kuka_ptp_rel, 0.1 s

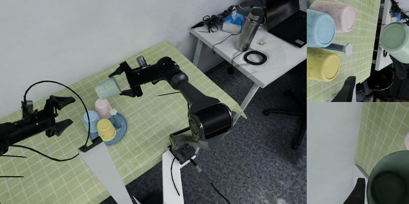R joints -12 64 -43 63 54 23, 291 -201 261, 60 60 -53, -60 -9 -79, 75. L joints -26 79 -59 -68 46 -3, 268 2 285, 23 -86 -45, 12 -43 89, 90. Camera -208 -3 878, 46 -34 -82, -59 -81 0

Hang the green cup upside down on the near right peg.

R: PTP_REL {A1 2.23, A2 -1.74, A3 1.43, A4 1.63, A5 -1.74, A6 1.86}
R: GRIP(64.0)
L: PTP_REL {A1 0.15, A2 -0.21, A3 0.47, A4 -1.83, A5 -0.44, A6 -1.63}
L: GRIP(90.3)
